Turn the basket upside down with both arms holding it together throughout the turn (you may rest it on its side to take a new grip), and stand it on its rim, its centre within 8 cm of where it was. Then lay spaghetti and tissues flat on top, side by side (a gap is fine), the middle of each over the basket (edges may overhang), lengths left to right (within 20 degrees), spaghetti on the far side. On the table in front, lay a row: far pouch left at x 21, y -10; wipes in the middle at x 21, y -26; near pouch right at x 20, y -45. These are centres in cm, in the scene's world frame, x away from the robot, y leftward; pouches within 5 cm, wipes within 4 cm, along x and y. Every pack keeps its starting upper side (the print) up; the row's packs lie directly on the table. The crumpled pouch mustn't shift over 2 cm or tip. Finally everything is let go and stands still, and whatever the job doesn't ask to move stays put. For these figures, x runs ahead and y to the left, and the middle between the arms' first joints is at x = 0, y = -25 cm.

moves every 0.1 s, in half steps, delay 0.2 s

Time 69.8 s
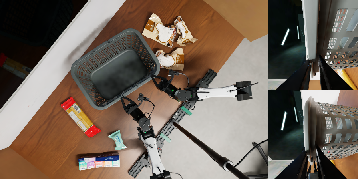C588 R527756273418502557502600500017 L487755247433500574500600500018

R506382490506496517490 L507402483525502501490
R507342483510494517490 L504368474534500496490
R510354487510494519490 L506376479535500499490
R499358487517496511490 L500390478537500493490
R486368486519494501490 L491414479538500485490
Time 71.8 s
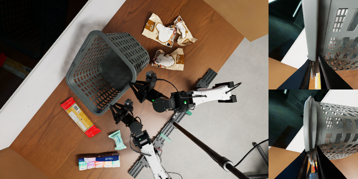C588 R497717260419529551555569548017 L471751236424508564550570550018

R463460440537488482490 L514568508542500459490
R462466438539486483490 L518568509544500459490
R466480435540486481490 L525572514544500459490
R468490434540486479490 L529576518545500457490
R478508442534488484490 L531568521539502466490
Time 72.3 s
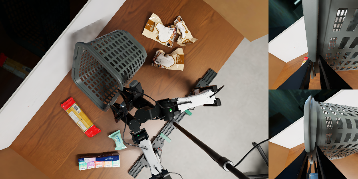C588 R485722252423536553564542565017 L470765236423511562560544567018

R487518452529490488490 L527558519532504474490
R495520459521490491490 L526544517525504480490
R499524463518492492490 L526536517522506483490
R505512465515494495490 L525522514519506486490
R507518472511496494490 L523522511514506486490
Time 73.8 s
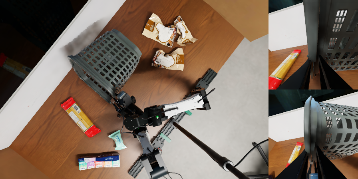C588 R479733246426536557565519574017 L470780238422510561562520576018

R510542491503500488490 L520532499497506490490
R510542491503500488490 L520532499497506490490
R510542491503500488490 L520530499499506491490
R509542493503500488490 L520530499499506491490
R509542493503500488490 L520532499497506490490
R510542491503500488490 L520532499497506490490
R511542494503500488490 L520530499499506491490
R511540494503500488490 L520530499499506491490
R511542494503500488490 L520532499497506490490
R511540494503500488490 L520532499497506490490
R511542494503502488490 L520530499499506491490
R511540494503502488490 L520530499499506491490
R511540494503502488490 L520532499497506490490
R509540493503500488490 L520532499497506490490
R509540493502500490490 L520530499497506490490
R510540491503500488490 L520530499499506491490
R511542494503500488490 L520530499499506491490
R509542493503500488490 L520532499497506490490
R509542493503500488490 L520530499497506490490
R511542494503502488490 L520530499499506491490
R511540494503502488490 L520530499499506491490
R509540493503500488490 L520532499497506490490
R510540491503500488490 L520532499497506490490
R509540493503500488540 L520530499499506491540
R509540493503500488540 L520530499499506491540
R509538493504500491529 L520530497497506492529
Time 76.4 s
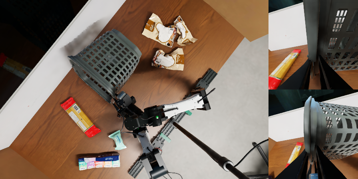C588 R479734246426536556565518574029 L471781239422510562562519576029

R509532495504502491500 L517526494496502494500
R510528496503502493500 L516526493496502494500
R509522495502502494500 L514526493495502496500
R509520495504502495500 L514526493495500496500
R509520495505502493500 L513526490495500496500
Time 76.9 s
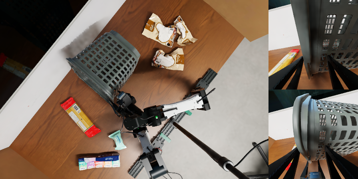C588 R479736246426538556565517574057 L471781240423511563564517575057

R509522495505502493500 L513526490495500496500
R526506484503502497500 L527514476
R542490476 L543504461497500497500
R568482482 L529494436
R588464496500504504500 L504484418500498500500
R600454514502506507500 L488492411
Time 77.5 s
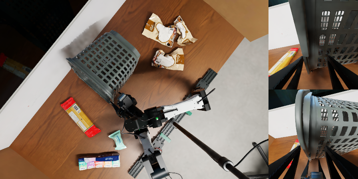C588 R482738242426541554564515576057 L476781236425513565566517573057

R597470532504508506500 L475492417
R588496543507508503500 L469488427
R579516551508508501500 L466488433494504500500
R557516542507506498500 L485498455494508500500
R549528539510506497500 L491482468496510500500
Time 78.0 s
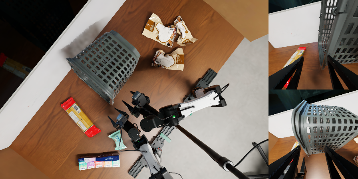C588 R498731246424537553563521575057 L467775219422513561562516577057

R545544537512506498500 L486468471494508500500
R547560538514504497500 L474442468
R540572535516506498500 L477412478502504505500
R535584531518506498500 L483410483499506502500
R528582526517508494500 L492422488499504502500
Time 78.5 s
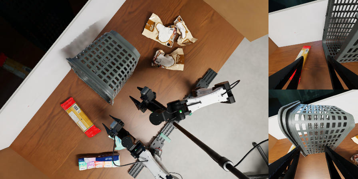C588 R504737251422532554562524575057 L461769211423518561563517576057

R523588522519508490500 L500418496499504502500
R518588516519508495500 L506420500496502499500
R516588513519510495500 L506418500498500499500
R515594506520510493500 L515412512497498497500
R507600498520510493500 L523418522495498491500
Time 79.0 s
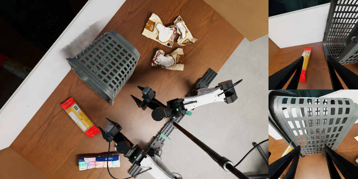C588 R505752253421526556561523576057 L460754210425524561565516574057

R507602494520508487500 L522426526494496493500
R497588481518508488500 L522436530496492494500
R486566475515508495500 L528450537496490494500
R478560468513510499500 L533448541496488494500
R489550479515510495500 L520460525499486497500
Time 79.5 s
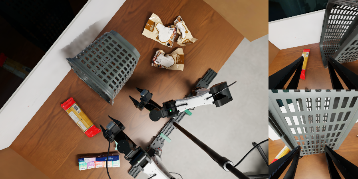C588 R500764249421519558562523575057 L466739217429533562569515571057

R484542474513510494500 L519466527501486498500
R473530466512510498500 L529476535497486497500
R460534454509508499500 L540474550496488499500
R475530466510508497500 L525480534499486502500
R482530474510508497500 L520490525499484502500
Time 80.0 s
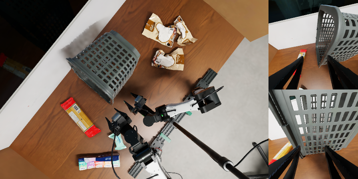C588 R492773242422517560563521575057 L475732228431537562570515570057

R484528474510508497500 L522500521497484501500
R485532473509508495500 L526502527497488501500
R490532477509508495500 L522502521499488504500
R493526480508508497500 L516500515499488504500
R499522487508506497500 L512500509499490504500
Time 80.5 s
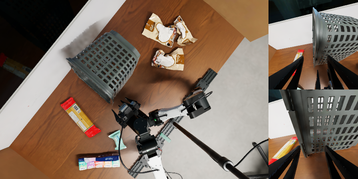C588 R486779236423516561563518575057 L482731236429538560569516571057

R501518487506506496500 L508500507499490504500
R501516487506506496500 L509500506499492504500
R500514485506506496500 L510500506499492502500
R501520486508506497500 L510500506499492502500
R503522486508506497500 L512500509501494503500
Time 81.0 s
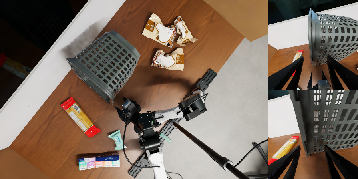C588 R483781234423516562564518575057 L485731238428538558567517572057

R504520489506506496500 L509502506500494504500
R508512490506506496500 L504502501499494504500
R511508494505506498500 L501502498499494504500
R512510496506506496500 L500502500499494502500
R512512496506506496500 L501500498501494503500
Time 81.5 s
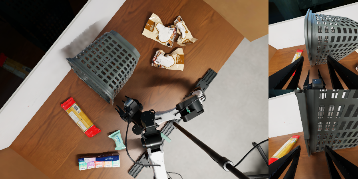C588 R481782233423516562564518575057 L486731240428538558567517572057

R512512496506506496500 L501500498501494503500
R512512496506506496500 L501502498499494502500
R512512496506506496500
R512512496506506496500
R512512496506506496500
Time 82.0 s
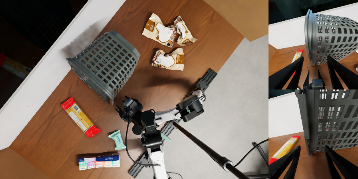C588 R481782233423516562564517575057 L486730240428538558567517573057

R512512496506506496500
R512510498505504498500
R508506501
R506504502
R504506501
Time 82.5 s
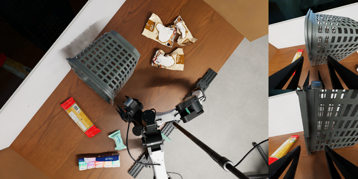C588 R482783232425515564566516574057 L486731240426537556565518574057

R504506500
R504506500
R504504500
R504504500
R504504501
R504504500
R504504500
R504506501
R504504501
R504506500
R504506501
R488508502 L487508501
R473510502501498496500 L471516502497502501500
R460512510 L461524506
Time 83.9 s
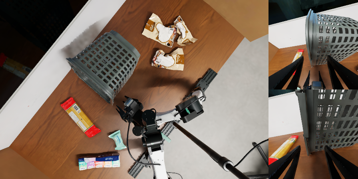C588 R482783232425515564566515573057 L486730240426537556565518574057

R453508516 L453540505491502501500
R451510526501496496500 L454544512489504500500
R451512532501496496500 L456544519490504498500
R454512534501494496500 L457538522492504499500
R454510534501494496500 L458534524494504500500
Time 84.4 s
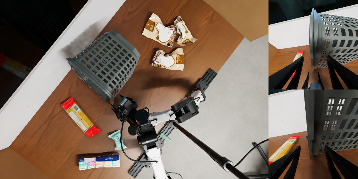C588 R475785234425515565567515573057 L478733242425536556564517575057

R468506522501494496460 L473526515494504500460
R480502513501494498460 L485518505496504500460
R490502504500494500464 L492508499497504501464
R491502505500494500482 L494508500497502501481
R493502506501496496484 L494508500497502501483
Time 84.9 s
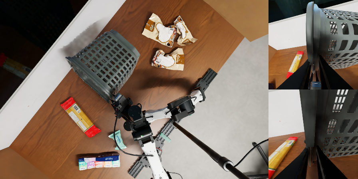C588 R470786237425515564566515573017 L473736245426538555564518574018

R493502506504496495484 L496508500497502501483
R493502506503496497484 L496508500498502499483
R493502506503496497490 L496508500
R493502506501496496490 L496508500
R493502506504496495490 L496508500
R493500506503496497490 L496508500
R496478516503500499490 L494480493503500503490
R499454523503502503490 L493452486509498506490
R507428531510504497490 L493414469521496502490
R518402542517508494490 L491378451532494495490
R530412549528506483490 L488394444539494488490
R536430562537506476490 L486416443543494483490
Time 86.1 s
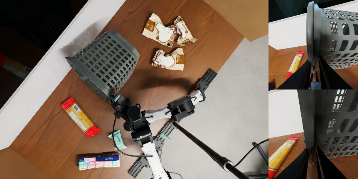C588 R470784236425516564566513574017 L472735243427540555565515575018

R545446571544508470490 L486440443551494479490
R548448575547508469490 L486452443554496476490
R549450577549508468490 L490464444557496475490
R550450580549508468490 L493472448557496475490
R551450583549506470490 L497480454555496475490
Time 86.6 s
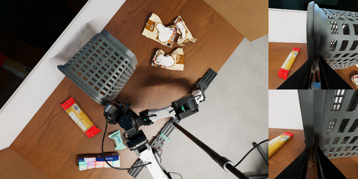C588 R475784240425516564562484577017 L467735236432540562562486577018

R553448583547506469490 L499488459555496475490
R555452584547504469490 L502498467554496472490
R556450582545504468490 L507504472552496471490
R558454581543504468490 L511514478550496470490
R558454581542502469490 L516518482550496470490
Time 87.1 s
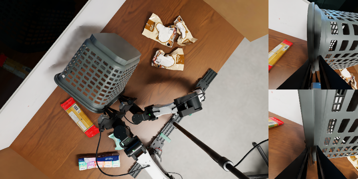C588 R483787248426516565551450570017 L464744231438537570551451571018

R560458582541502471490 L521528489549496470490
R561458580541500471490 L524532492547496469490
R556458576539500472490 L529534498544496470490
R554458571537498476490 L532534502543496474490
R540452561529500486490 L529516503534498484490
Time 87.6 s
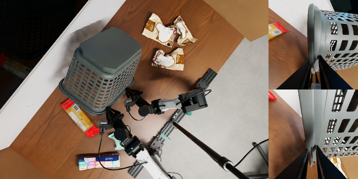C588 R493791258427520565530423556017 L466761229442533574530424557018

R540452561529500488490 L528516507532496485490
R542454562529500488490 L528522511530496484490
R541456559525502491490 L526524515527496485490
R541460559527500487490 L530532516529494481490
R542462562527498485490 L534536518531492480490
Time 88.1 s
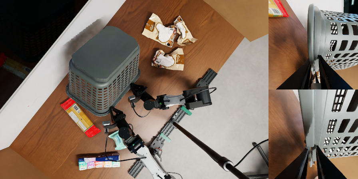C588 R500794265426522564511410543017 L470774230443531576511411544018

R536458555525498491490 L529522514527494485490
R534456556525496491490 L530522516529492486490
R537456560529494488490 L535524520533490483490
R531454553524498492490 L529514518527492487490
R528466548523496492490 L528518515525490486490
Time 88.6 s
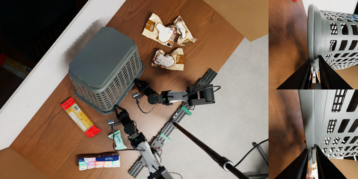C588 R507797272426526562491405529017 L476788232443528577492405530018

R528476550523494490490 L530526516527488485490
R528478548523496492490 L528522517524490488490
R525502536517496490490 L523526511517492490490
R525524529513496488490 L519532507512496492490
R523520524510500491490 L514520503508498497490
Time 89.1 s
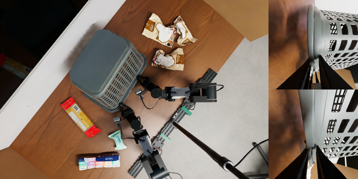C588 R510800277425529560477404517017 L482799235442528576478404518018

R519532516502500490490 L511524500500500494490
R521544513494502487490 L511528500496500494490
R520562510491502484514 L513546501492502488514
R520576508489500479505 L514562501490502483500
R519566505490500481500 L513552501491502486500
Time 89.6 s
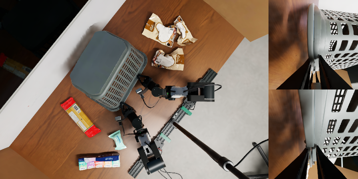C588 R511803279426529560473405514019 L484804236442528577474405516019

R508538501490500494500 L508528507498500488490
R501522503492500499500 L506520511502498490490
R499526502491500496500 L503520514502498490494
R497520501492500499500 L502510516506498491500
R497516503493500502500 L502506516507498492500
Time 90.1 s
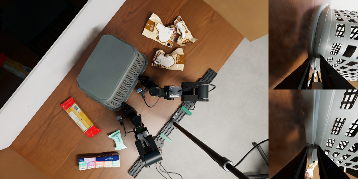C588 R513814279430541559461409517023 L485816234446541573467409526023

R497516501494500500500 L503508514506498490500
R499518502493498497500 L503510514506498490500
R500518500493498497500 L505510515507498488507
R500520500493498497500 L506514513507498488500
R502520501494498498500 L507512514505500487500
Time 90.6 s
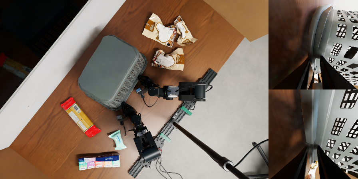C588 R513817279431543559461410520023 L485819235445542572466410527024

R502514501494498498500 L508508512507500488500
R502510501 L508504512507500488500
R502508501 L508502512509500488500
R502508501 L508502512509500488500
R502508501 L508502512509500488500
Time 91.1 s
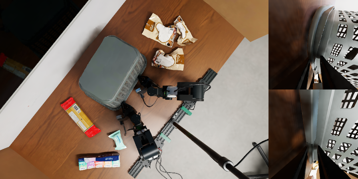C588 R512818279432544559460411521023 L485820235445543572466410527024

R502506501 L508500512507500488500
R503506499 L508500512507500488500
R502506501 L508500512509500488500
R502506501 L508500512509500488500
R502506501 L508500512509500488500
R503506499 L508500512507500488500
R503506499 L508500512507500488500
R502506501 L508500512509500488500
R503506499 L508500512509500488500
R503506499 L508500512509500488500
R503506499 L508500512509500488500
R503506499 L508500512509500488500
R503506499 L508500512509500488500
R503506499 L508500512507500488500
R503506499 L508500512507500488500
R503506499 L508498512509500488500
R503504499 L508498512509500488500
R503504499 L509498510509500488500
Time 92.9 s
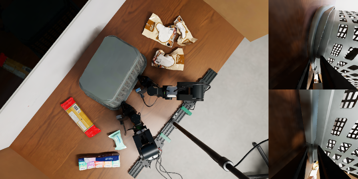C588 R512819279432544559460411521023 L485821235445543572465410527024

R503504497 L507498509508500490500
R503504497 L507498509508500490500
R503504497498498499504 L507498509508500490514
R503504497 L507498509508500490500
L505496509504500495496
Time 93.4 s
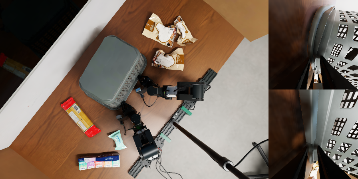C588 R513820279432545558459411522024 L485821235446543572462411526030

R502496501 L505498504501502498490
R502496501 L502496505499502502495
R502496501 L502492507
R502496501 L502490507
R504496501 L500490506
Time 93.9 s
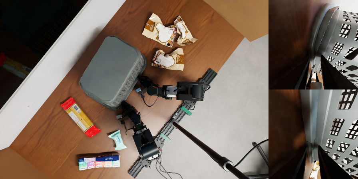C588 R512820279432546557459412522026 L486822235447544572459412524027

R502496501 L502490507
R502496501 L502490507
R521498495500500500500 L512494492499502504500
R539498488501500498500 L522498477497502503500
R561488477 L540490464
R570476470 L554480457494500504500
R557454475496504500500 L544460455492500510500
R542432491491508505500 L521440457494498515500
R528422511481516510500 L487432456490502526500
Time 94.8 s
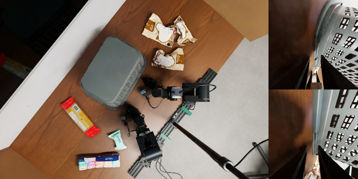C588 R523819274433550555453414522026 L495821231452549573457414529027

R523428522475518509500 L467440453482510534500
R520442531467522508500 L454454454474516544500
R516444536460522508500 L450462459471524547500
R516452536457522506540 L446464468468528550540
R514458536455522504540 L440456478471530553540
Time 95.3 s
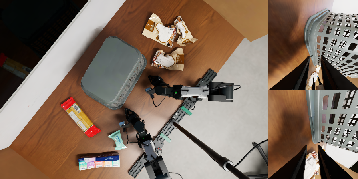C588 R532809280444563554452422541026 L489810223448548571469412537027

R510460534455520504518 L438454484471534553540
R508462535454518503500 L439460480469534552532
R508466533454516503500 L443474475466536549520
R509472532454514501500 L444482473464536548505
R513476531455512499500 L443486471464538548500
